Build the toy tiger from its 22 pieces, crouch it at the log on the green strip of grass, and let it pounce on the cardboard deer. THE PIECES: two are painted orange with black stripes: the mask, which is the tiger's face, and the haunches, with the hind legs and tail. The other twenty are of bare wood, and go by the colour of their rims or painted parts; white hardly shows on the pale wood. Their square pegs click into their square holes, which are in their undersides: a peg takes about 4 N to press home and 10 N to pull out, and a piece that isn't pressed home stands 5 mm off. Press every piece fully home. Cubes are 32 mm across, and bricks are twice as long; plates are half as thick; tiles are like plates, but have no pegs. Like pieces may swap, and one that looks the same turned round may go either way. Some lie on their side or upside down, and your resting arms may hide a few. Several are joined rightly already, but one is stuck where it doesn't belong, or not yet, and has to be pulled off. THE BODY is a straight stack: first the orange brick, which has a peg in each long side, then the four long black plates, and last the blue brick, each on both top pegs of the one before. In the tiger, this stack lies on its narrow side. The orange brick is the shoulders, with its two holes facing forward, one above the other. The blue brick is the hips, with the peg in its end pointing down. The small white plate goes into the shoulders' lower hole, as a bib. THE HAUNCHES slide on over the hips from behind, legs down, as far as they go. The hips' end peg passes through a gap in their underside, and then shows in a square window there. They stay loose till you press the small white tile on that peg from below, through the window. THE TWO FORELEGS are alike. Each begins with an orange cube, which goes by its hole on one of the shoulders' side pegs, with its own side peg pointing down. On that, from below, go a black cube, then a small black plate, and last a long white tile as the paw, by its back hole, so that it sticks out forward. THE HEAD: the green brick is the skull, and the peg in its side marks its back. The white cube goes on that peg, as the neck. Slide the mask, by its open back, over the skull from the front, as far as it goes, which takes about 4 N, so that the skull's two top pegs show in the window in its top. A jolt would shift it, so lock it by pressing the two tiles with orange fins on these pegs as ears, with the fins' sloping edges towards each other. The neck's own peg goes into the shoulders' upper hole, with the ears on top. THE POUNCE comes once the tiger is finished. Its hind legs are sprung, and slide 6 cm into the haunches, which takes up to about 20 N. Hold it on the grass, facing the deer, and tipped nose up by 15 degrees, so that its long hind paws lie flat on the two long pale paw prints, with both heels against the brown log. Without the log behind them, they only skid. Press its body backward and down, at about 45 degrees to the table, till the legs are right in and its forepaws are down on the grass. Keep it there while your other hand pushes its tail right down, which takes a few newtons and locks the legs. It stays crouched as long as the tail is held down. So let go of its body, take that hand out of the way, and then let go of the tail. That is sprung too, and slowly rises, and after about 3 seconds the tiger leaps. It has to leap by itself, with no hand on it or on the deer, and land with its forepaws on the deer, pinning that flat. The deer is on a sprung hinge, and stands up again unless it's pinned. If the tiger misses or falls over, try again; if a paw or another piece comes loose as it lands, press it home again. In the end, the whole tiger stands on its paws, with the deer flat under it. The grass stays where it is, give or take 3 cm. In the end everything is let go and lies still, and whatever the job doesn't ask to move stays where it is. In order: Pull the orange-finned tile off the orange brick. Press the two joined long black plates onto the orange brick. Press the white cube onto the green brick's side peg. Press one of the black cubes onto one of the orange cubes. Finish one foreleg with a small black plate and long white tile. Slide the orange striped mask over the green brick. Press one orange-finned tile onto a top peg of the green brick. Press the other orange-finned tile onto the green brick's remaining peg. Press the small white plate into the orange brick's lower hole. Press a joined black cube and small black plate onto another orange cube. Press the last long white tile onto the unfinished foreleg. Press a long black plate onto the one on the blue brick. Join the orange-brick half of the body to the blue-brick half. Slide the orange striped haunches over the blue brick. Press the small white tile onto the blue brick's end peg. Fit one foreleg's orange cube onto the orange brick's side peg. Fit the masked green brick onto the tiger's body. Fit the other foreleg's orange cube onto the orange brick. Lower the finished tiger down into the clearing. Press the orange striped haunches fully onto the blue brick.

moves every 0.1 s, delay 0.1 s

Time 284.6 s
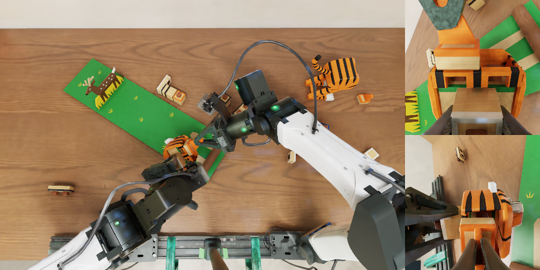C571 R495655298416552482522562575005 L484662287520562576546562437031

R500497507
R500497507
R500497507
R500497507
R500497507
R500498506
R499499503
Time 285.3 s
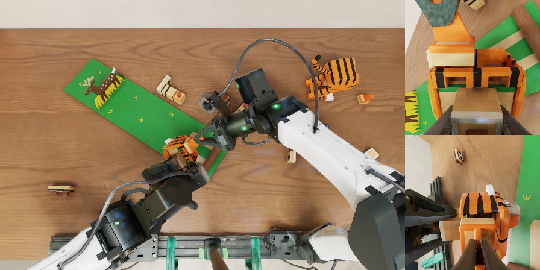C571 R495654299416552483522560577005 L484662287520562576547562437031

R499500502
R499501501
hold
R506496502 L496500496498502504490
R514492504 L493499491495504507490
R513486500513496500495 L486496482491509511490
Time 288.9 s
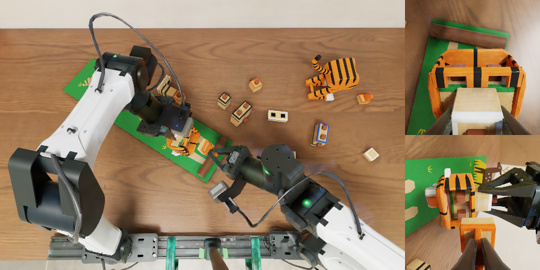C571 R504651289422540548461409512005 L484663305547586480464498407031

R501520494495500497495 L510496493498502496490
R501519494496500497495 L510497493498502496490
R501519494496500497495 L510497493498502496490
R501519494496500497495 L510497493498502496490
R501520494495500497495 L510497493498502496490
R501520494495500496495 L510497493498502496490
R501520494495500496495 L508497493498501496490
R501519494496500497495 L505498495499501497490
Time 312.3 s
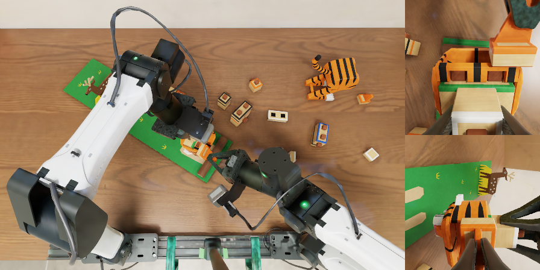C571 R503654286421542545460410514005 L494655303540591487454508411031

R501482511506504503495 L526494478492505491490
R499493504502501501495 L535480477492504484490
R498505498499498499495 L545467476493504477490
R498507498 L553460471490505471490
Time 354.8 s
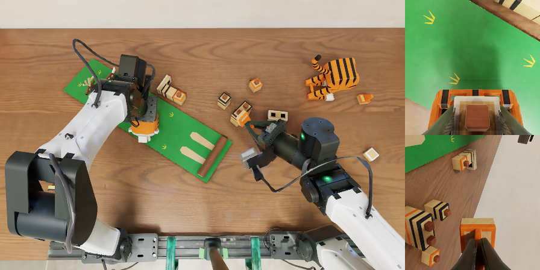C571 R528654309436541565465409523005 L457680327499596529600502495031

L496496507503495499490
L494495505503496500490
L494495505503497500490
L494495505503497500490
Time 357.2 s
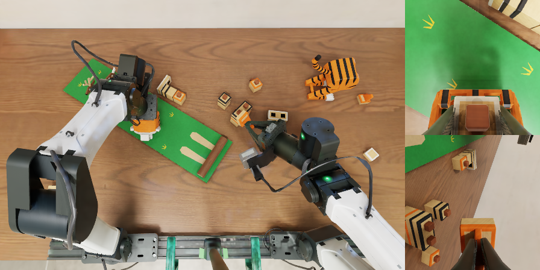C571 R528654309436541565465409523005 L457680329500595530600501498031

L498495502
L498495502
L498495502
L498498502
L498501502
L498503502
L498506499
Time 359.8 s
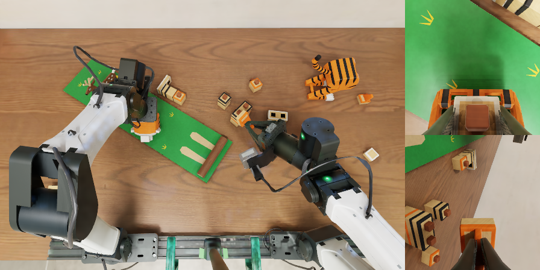C571 R528654309436541565465409523005 L457683328500595530600500499031

L499497504
L499497504
L499497504
L499497504
L499497504
L499497504
L499498503
L500498503
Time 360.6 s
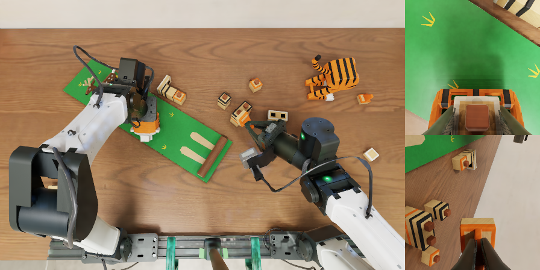C571 R528654309436541565465409523005 L457683329499595531600501499031

hold
hold
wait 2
L500500500500500500529
L500500500500500500529
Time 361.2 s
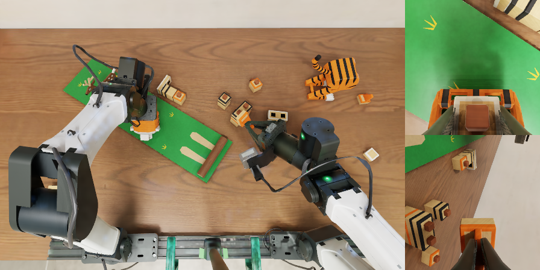C571 R528654309436541565465409523005 L456683329499595532600501499034

L500501499500500500523
hold
hold
L500501498
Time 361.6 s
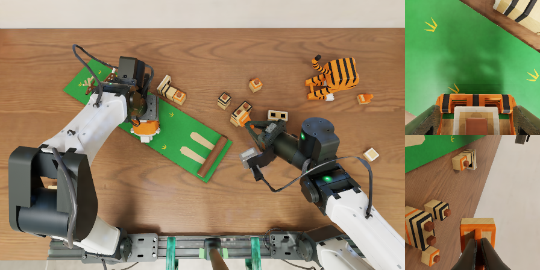C571 R528654309436541565465409523005 L456682329499595532600501499059

L500501498
L500501498
L500491495
L501481491
L501471490495500500500
L502461493493500500500
L503470501488500499500
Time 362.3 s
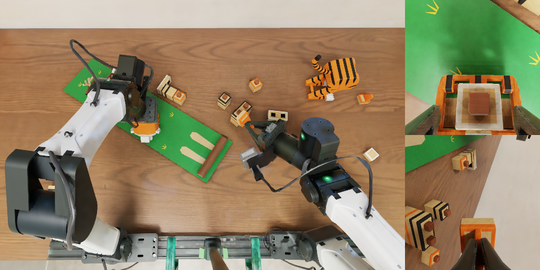C571 R528654309436541565465409523005 L456679325498597524600502499059

L504486503482500499500
L504504502479499499533
L502513498478499498533
L503510497481499497515
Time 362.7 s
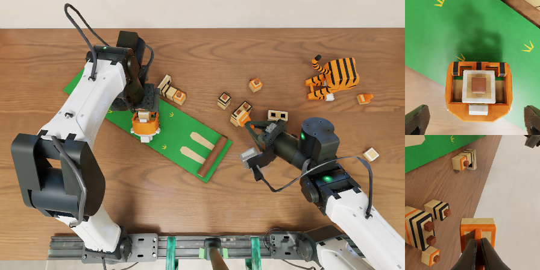C571 R528654309436541565465409523005 L456672326496600505600504499084

L503506499485499497500
L504505498489499497500
L504505497490499497500
L504505497493499497500
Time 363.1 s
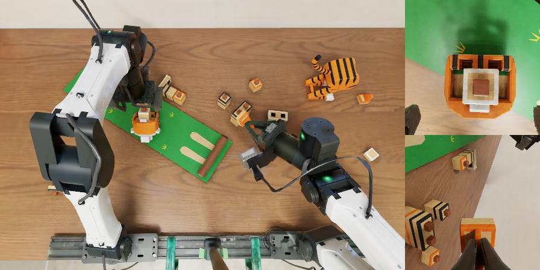C571 R528654309436541565465409523005 L456673326496599489600504500091

L504505498496499497500
L504504496497500497500
L503504496497500498500
L503504496497500498500
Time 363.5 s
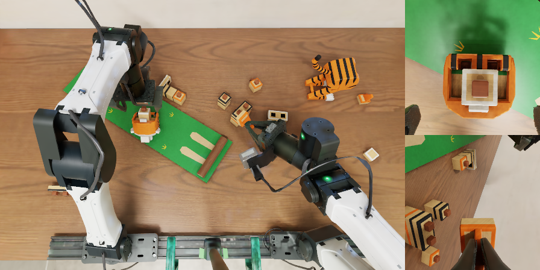C571 R528654309436541565465409523005 L456673326497599486600503500091

L503504496497500498500
L503504496497500498500
L503504496497500498500
L503504496497500498500
L503503496497500498500
L502503497
L501501499
hold
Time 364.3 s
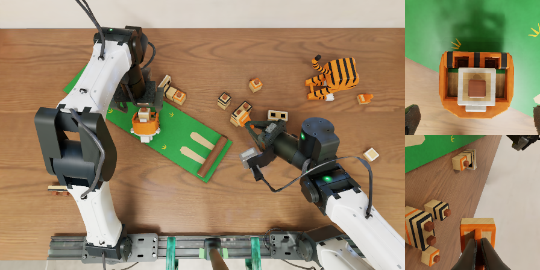C571 R528654309436541565465409523005 L456674325498599484600502500091

hold
L500506497
L500511494
L500519489
L500525483
L500523484
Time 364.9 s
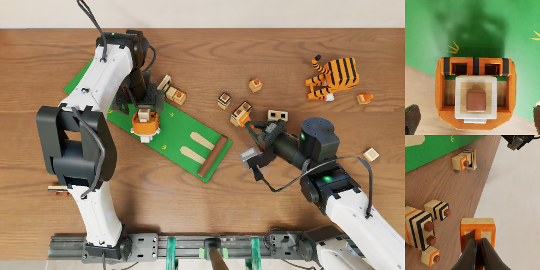C571 R528654309436541565465409523005 L457679325498599484600502501091

L500520486
L501514489
L501511489
L501505492
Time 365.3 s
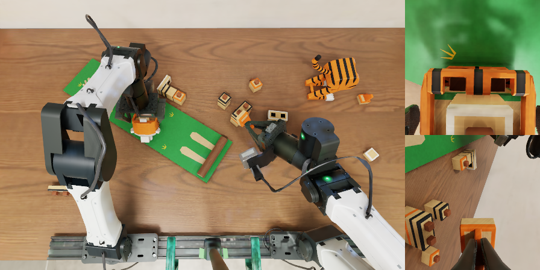C571 R528654309436541565465409523005 L456686322498599483600502501091

L501501492
L501499493
L501499493
L501498494
L501498494
L501498494
L501498494
L501498494
L501498494
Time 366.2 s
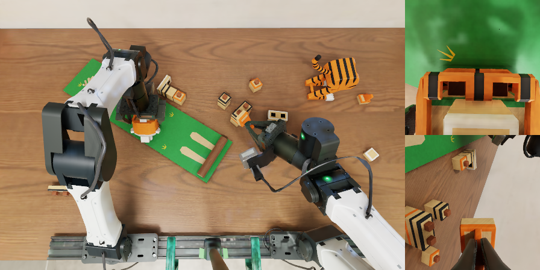C571 R528654309436541565465409523005 L456688321498598482600502501091

L502496496
L502495498
L502495500
L502496500
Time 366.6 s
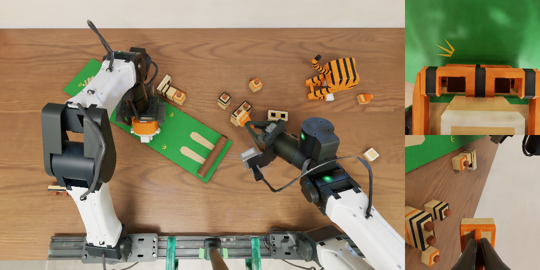C571 R528654309436541565465409523005 L456688320498598482600502501091

L502497500
L502497500
L502497500
L502497500
L502497500
L501497500
L501498500
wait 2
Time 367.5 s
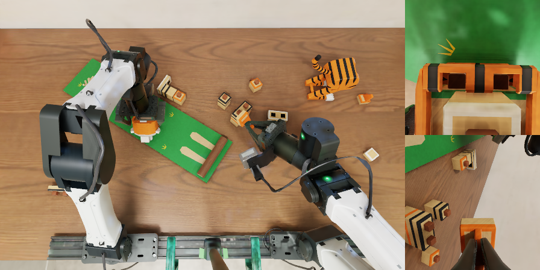C571 R528654309436541565465409523005 L456687320499598483600502501091

hold
R500501500494502502495 L500500499500500500460
R499502500487503505495 L500500499500500500460
R498500501477506510495 L499500500500500500460
R496496503470509515495 L500500500500500500460
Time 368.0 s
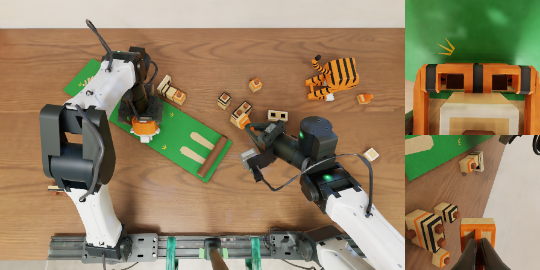C571 R528657308437547562467412533005 L456687320499599483600501501078

R495493502464512518495 L500488500500500500460
R496492500459515520495 L500476500
R497489499457518521495 L514468506509506494490
R498487498456520521495 L529463517519512487490
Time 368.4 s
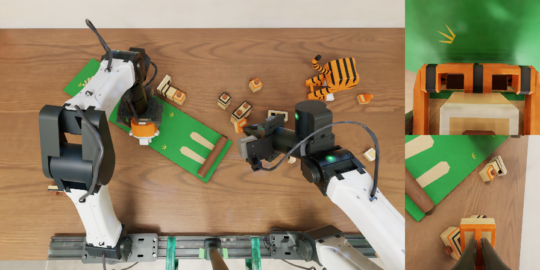C571 R527657307436563544486434574005 L456684318499598481600501500078

R498485497456522520495 L546470517527521479490
R497484496456523519495 L558484506528528474490
R497481495455524518495 L563493493527534474490
R498480494455525517495 L562493485527537475490
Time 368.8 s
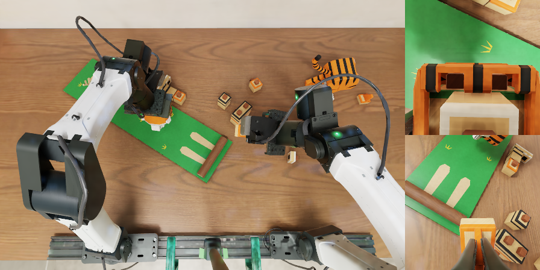C571 R527655305435571528510472595005 L469677326518597514597485480078

R498477494455526515495 L560486478529539477490
R498476493455526514495 L558480474531539478490
R497474494455526513495 L554477465532540479490
R497473494455527512495 L551477459532540481490
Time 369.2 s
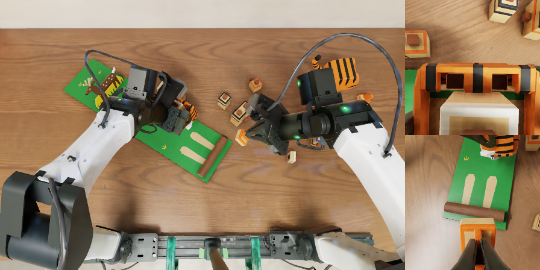C571 R527650301432573506538528588005 L488672321553576538574481436078

R497472495457526510495 L544478452532539483490
R497472496460525509495 L539478449531537485490
R496475498464523507495 L531481449529533488490
R496478499467521506495 L526483451527530489490
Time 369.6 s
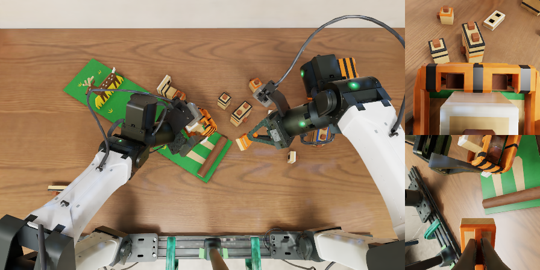C571 R527643298428569491554563555005 L500664308577550539545501411078

R490489502477515505495 L520487457522525491490
R485500504485511505495 L515491461519522493490
R484505503491507504495 L512494469514518495490
R485508498492504503495 L509496474512514496490
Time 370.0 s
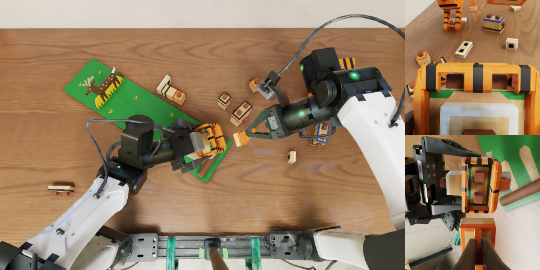C571 R524641300425566491559572538005 L504660297588534532526520406078

R491509494492502502495 L507497483507510498490
R495506494493501502495 L505499489503507499490
R497504495495501502495 L505500495502505500490
R498504495496500502495 L504501496501504500490
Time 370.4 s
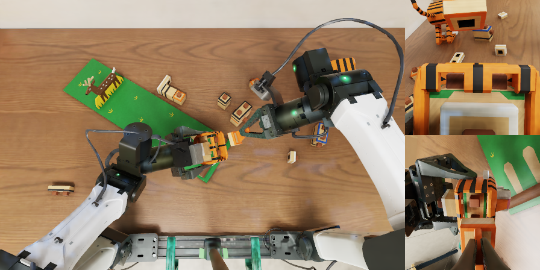C571 R523642300425565490559573534005 L505659294591531529521525406078

R498504495496500502495 L504502496500503500490
R498504495496500502495 L504502496500503500490
R498504495496499502495 L504502496500503500490
R498504495496499502495 L504501497500503500490
R498504495497499502495 L504501497500503500490
R498504495497499502495 L504501497500503500490
R498504495497499502495 L504501497500503500490
R498504495497499502495 L504501497500503500490
R498504495497499502495 L503501498
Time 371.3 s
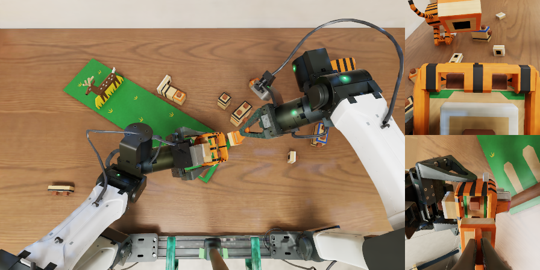C571 R523643300425565490559573533005 L506659294591531528520525405078

R498503496497499502495 L502501499
R498502497
R499501498
R500501498
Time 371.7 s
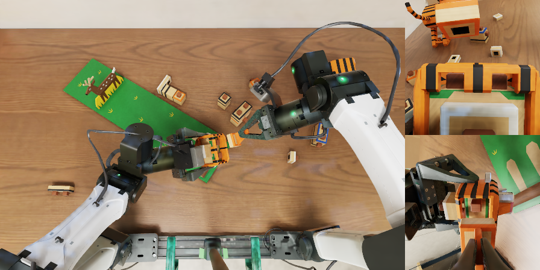C571 R522643299424564488558575531005 L506659293592530526519526405078

R500501498
R500502499
R500502499
R500502499
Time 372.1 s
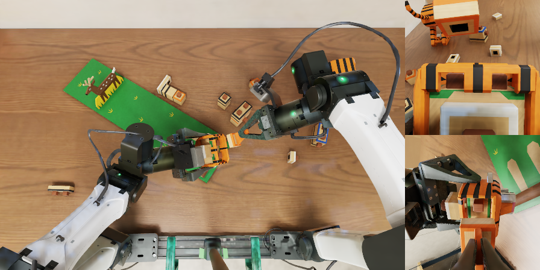C571 R522643299424564488558575531005 L506660293592531526518525405078

L500498502
L500498502
L500498502
L500498502
L500498502
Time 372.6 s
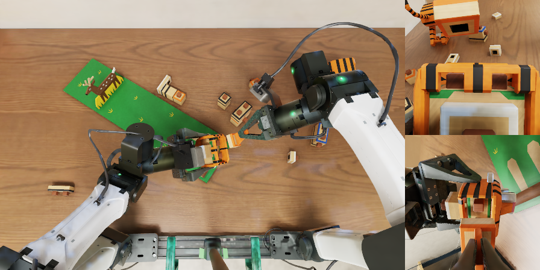C571 R522643299424563488558575531005 L506660293592531526518525405078

L500497502
L500497502
R497499500501500500495 L500497502
R493499501 L500497502
R490501501502500501495 L500497502
R490502501 L500497502
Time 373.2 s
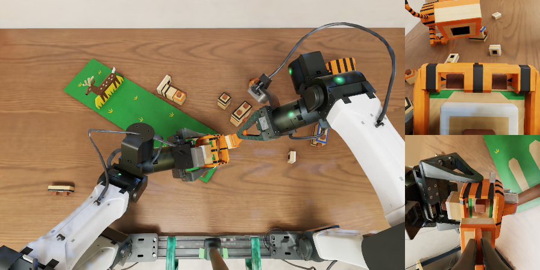C571 R520644299424563487557575534005 L506660293592531525518525405078

R492504500 L500497502
R492502501 L500497502
R493502501 L500497502
R494502501 L500498502
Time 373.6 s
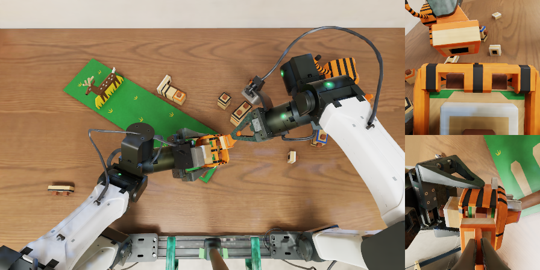C571 R518646299423563487556575534005 L506660293592531525518525405078

R495502501
R495501501
R496501501 L501497500501500499490
R496502501 L501496499501501499490
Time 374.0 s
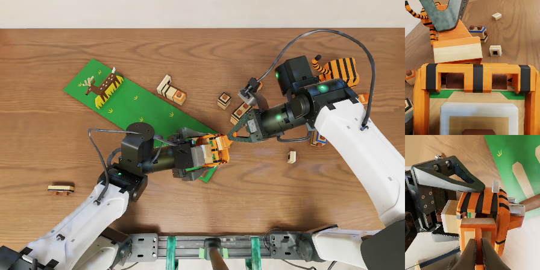C571 R516648299423563487556576533005 L506660293592531526518525405078

R496502501 L502494499502502499490
R496501500 L503493498502502498490
R497499500 L503492499503502498490
R498499500 L503492499503502498490
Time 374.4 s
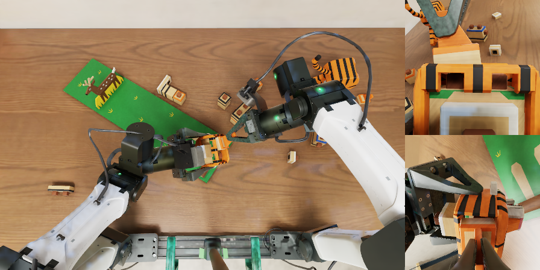C571 R516649299423563488557576532005 L506660293591531526518525405078

R498499500 L503492498503503498490
R498499500 L503492498503503498490
R498499500 L503492498503503498490
R498499500 L503492498503503498490
R498499499 L503492498503503498490
R498498499 L504491498503503497490
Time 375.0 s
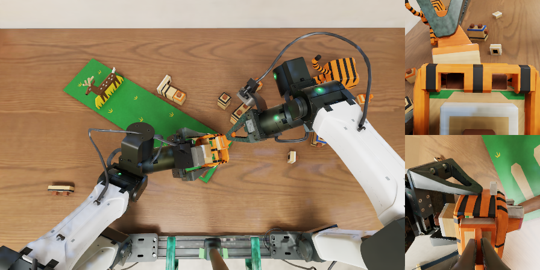C571 R515649299423563488557576532005 L506660293591532526519525405078

R499498499 L504491498503503497490
R499498498 L504491497503503497490
R503499500501498500495 L503490498503503497490
R508501501502497499495 L503490499503503497490
R508502506503497498495 L504490496503504497490
